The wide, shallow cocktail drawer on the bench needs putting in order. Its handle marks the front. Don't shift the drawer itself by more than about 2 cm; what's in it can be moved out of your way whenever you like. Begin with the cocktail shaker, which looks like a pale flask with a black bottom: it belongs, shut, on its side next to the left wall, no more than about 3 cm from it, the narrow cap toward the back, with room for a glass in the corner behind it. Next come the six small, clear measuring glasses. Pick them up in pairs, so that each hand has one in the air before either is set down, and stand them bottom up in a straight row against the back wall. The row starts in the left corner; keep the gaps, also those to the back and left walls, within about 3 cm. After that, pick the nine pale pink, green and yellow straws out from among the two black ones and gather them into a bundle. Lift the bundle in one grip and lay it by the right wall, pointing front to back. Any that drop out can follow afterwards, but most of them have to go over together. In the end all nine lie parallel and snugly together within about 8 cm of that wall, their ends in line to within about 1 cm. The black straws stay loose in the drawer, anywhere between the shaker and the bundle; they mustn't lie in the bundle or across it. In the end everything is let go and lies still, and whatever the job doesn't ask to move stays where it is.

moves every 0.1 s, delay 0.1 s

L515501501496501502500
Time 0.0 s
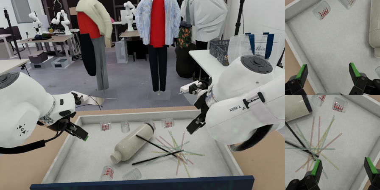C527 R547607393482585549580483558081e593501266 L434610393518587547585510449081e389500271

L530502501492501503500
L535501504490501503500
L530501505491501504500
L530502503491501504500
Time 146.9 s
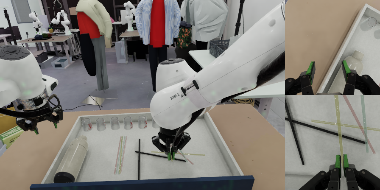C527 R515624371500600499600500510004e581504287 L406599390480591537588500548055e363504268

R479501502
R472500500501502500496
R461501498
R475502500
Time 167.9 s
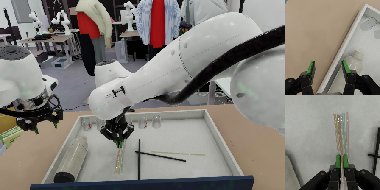C527 R471628395500600502600500500004e555526314 L406599390480591537588500548055e363504268

R500506502
R499504501501500500514
R500502501501501500510
R500501501501501500509
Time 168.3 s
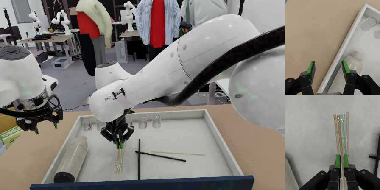C527 R471629395500600503600500499014e554527314 L406599390480591537588500548054e363504268

hold
hold
hold
hold
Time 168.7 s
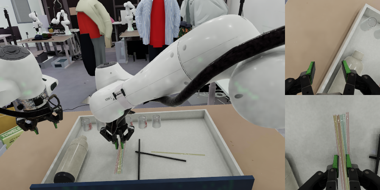C527 R471629395500600503600500499013e555526314 L406599390480591537588500548054e363504268

hold
hold
R501488500
R502477500500499500500
R512479497499491500500
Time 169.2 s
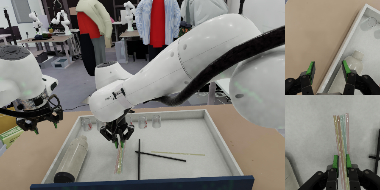C527 R472625395500600504600500499013e556525313 L406599390480591537588500548054e363504268

R521492496499484500500
R528505496498482500500
R527504496499481500500
R526501494499481501500
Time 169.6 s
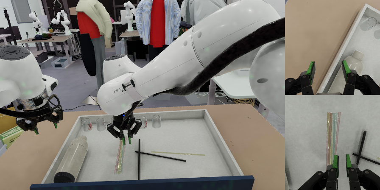C527 R482624394501600503597499525013e561520311 L406599390480591537588500548054e363504268

R526501494499481501500
R528503494499481501500
R526502495499481500500
R526502495499481501500
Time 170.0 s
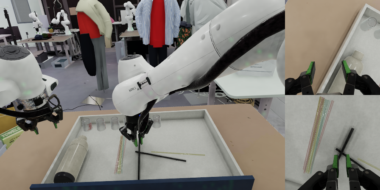C527 R493624392500600502586499551013e568515307 L406599390480591537588500548054e363504268

R526502495499481500500
R526502495499481501500
R526502494499481500500
R527501495499481501500
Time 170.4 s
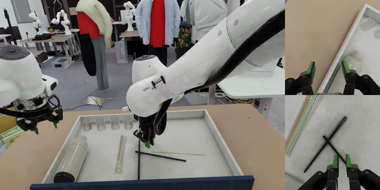C527 R504625391500600501568499573013e573511304 L406599390480591537588500548054e363504268

R527502495499481500500
R526502495499481500500
R525502495499481500500
R523501496500482501500
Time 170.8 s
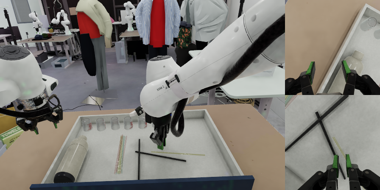C527 R516626389501600500545500589013e577509300 L406599390480591537588500548054e363504268

R520501496500485501500
R515501496500488500500
R507501497499494500500
R506501499499495501500
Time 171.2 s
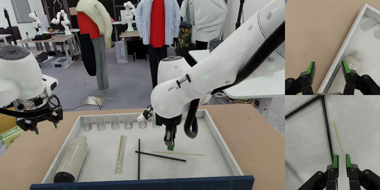C527 R523626388501600500530500595013e580507297 L406599390480591537588500548054e363504268

R507501499499494501500
R509500499500494500500
R507499498500495500500
R506500498500495500500
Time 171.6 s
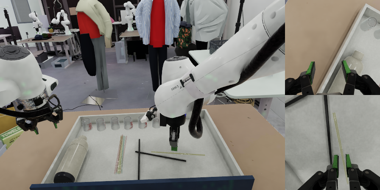C527 R526627387501600500522500598013e581506296 L406599390480591537588500548054e363504268

R507501499500494500500
R506501500500495501500
R503500499
hold
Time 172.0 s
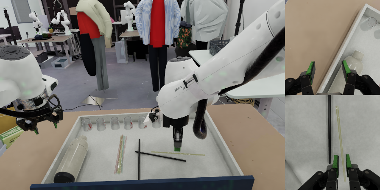C527 R528627387501600500516500599013e581506295 L406599390480591537588500548054e363504268

hold
hold
hold
R499508500
R499517500
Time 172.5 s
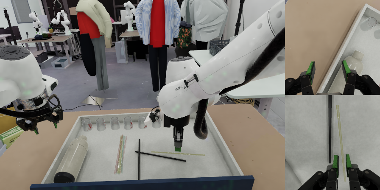C527 R528627387500600500516500599013e581506296 L406599390480591537588500548054e363504268

R499519501
R500514502
R500505501
R501503501
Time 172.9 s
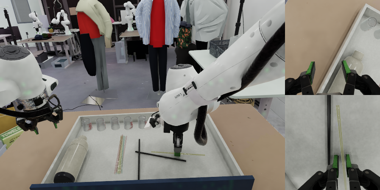C527 R528633387500600499516501599013e580507298 L406599390480591537588500548054e363504268

R500504501
R500504501
R500503501500500499487
R500502501500500499487
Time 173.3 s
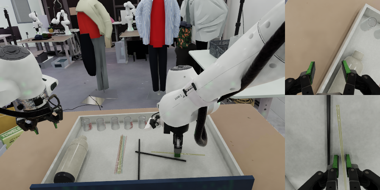C527 R528634387500600500516500599011e580507298 L406599390480591537588500548054e363504268

R500502501500500499489
R500502500500500500495
R500496500
R500491500
R500478500
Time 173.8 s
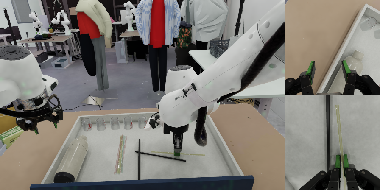C527 R528633387501600500516500599004e581507297 L406599390480591537588500548054e363504268

R501469499
R501478499
R500494499
R499504500
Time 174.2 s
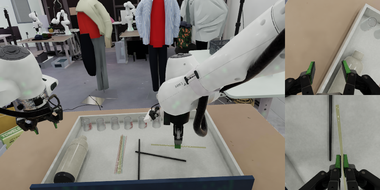C527 R528625387501600500516500599004e582506294 L406599390480591537588500548054e363504268

hold
R500497501
R501498500
hold
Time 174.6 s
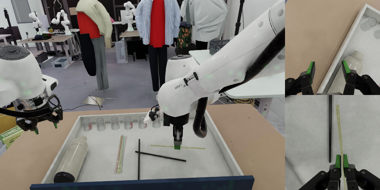C527 R528625387500600500516500599004e581506294 L406599390480591537588500548054e363504268

hold
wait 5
R488499501500508500496
R477499502500517500496
R469499503500520499496
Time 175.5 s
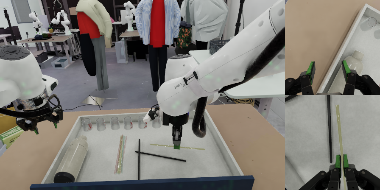C527 R524625387499600500528500596004e581506295 L406599390480591537588500548054e363504268

R472500504500519499496
R474499505500519499496
R473499504500520499496
R472500503500520499496
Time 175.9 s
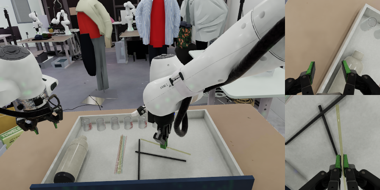C527 R512624388500600499554501584004e577509300 L406599390480591537588500548054e363504268

R472500504500520499496
R473499504500520499496
R473499505500519499496
R473500504500519499496
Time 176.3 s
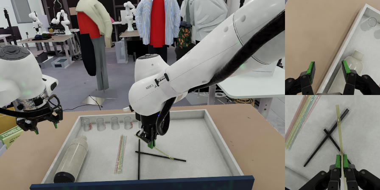C527 R500624389499600499576501565004e572512304 L406599390480591537588500548054e363504268

R473500504500520499496
R473499504500520499496
R473499504500519499496
R473500505500519499496
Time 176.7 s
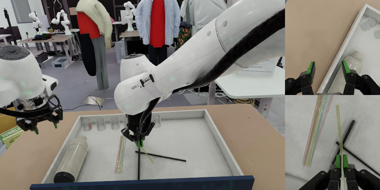C527 R489623389499600499592501540004e567516308 L406599390480591537588500548054e363504268

R473500505500520499496
R473500505500520499496
R475499504501518498496
R484500503501511498496
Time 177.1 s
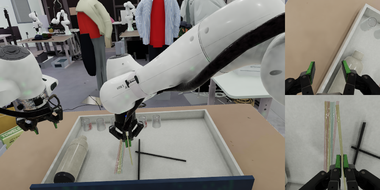C527 R478623390499600499599501513004e561520311 L406599390480591537588500548054e363504268

R488503503500509499496
R490505504500510500496
R489506503500508500496
R493508500500504499496
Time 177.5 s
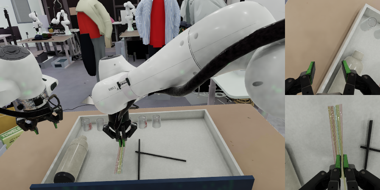C527 R473624391499600499600501501004e558523312 L406599390480591537588500548054e363504268

R499508501
R500508502
R499509502
R499507501
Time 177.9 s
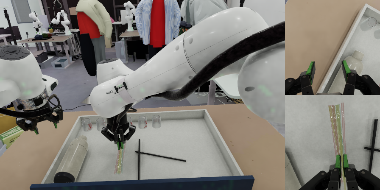C527 R473627391500600498600500500004e557524313 L406599390480591537588500548054e363504268

R500507501
R500506501
R500505501501500499514
R500503502501500499510
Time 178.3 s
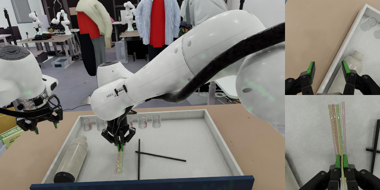C527 R473629391500600498600500500004e556525314 L406599390480591537588500548054e363504268

R499501502501500500509
R500501502
hold
hold
